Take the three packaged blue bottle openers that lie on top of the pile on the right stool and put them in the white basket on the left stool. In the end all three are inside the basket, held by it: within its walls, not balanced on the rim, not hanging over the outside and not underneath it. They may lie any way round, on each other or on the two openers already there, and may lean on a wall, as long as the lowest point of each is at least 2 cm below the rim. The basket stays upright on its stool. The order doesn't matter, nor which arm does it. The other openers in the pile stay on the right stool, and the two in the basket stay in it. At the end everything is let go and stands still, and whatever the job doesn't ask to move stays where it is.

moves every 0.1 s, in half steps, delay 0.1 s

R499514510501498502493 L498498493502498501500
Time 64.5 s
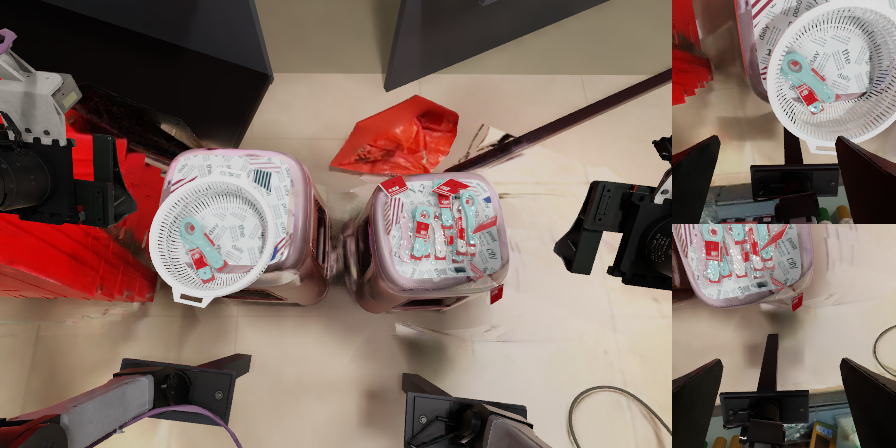C575 R580612271507587549599499486087 L420614287507588546599498488087

R497528518503498503493 L496498486504496499500
R494554540506496506489 L491492474510492501500
R489570551511494512492 L490480464518490501500
R483590564514490517488 L483472447525484501500
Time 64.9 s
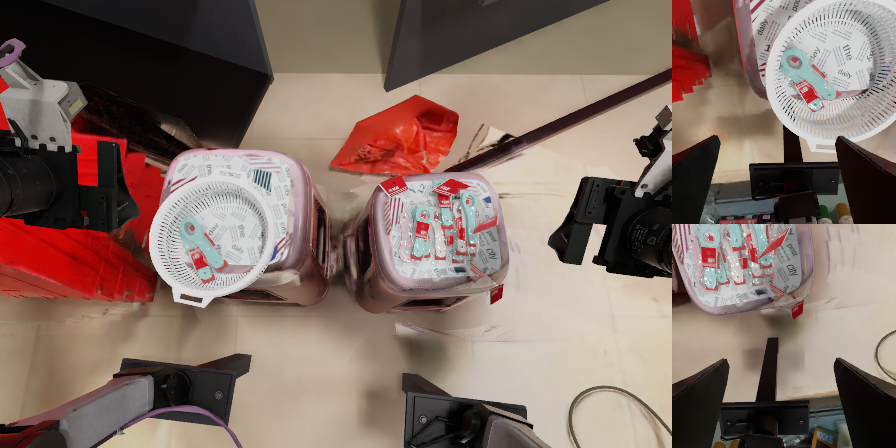C575 R581620276506587549599500487076 L420616286507588546599498488087

R477604570516488522492 L477470437527478500500
R471612575516486524489 L473472429529476500500
R469618576513486525493 L473474429531474501500
R469624581511486526489 L475478432529474500500
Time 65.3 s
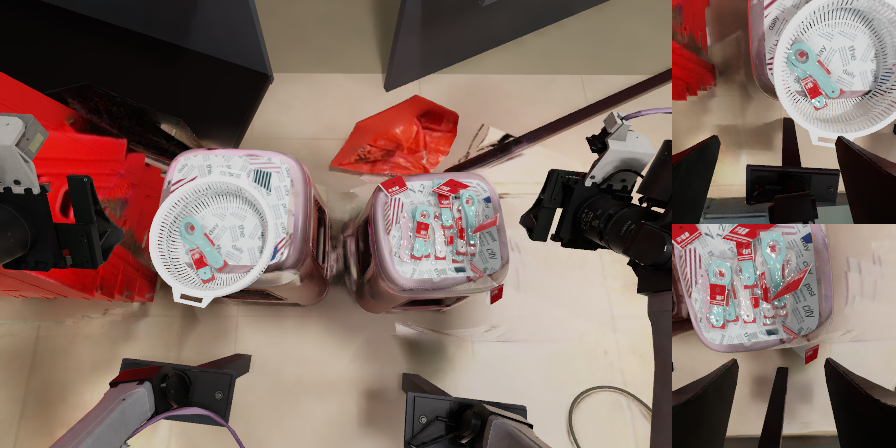C575 R580639289498582557599508492062 L417612275502581558600500496087

R470632579508486528492 L475480436525476499500
R471624569509486526491 L478482447521480498500
R470614558507486525495 L482484457519482499500
R473594542505490518500 L491488466517488499500
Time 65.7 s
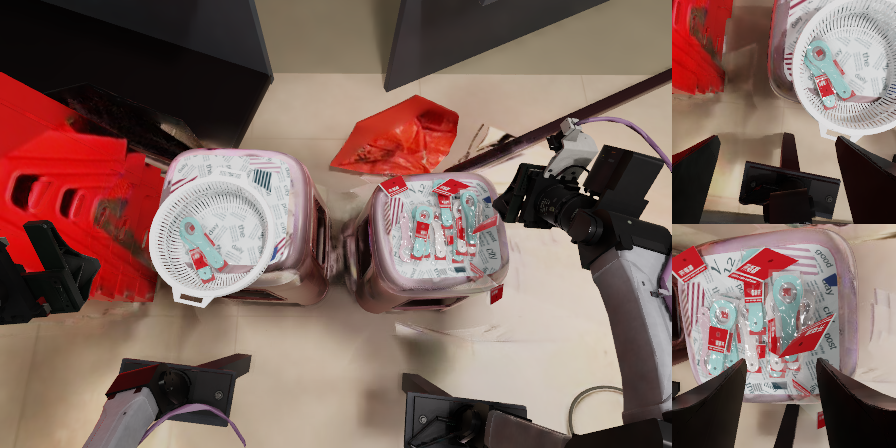C575 R578661303487577563598519498050 L413610265492573568599501510087

R478580533502492513500 L494488471515492498500
R481554521502496509500 L498488480513496498500
R481538515500496506500 L500490487511500499500
R483518509500496506500 L504494495506504500500
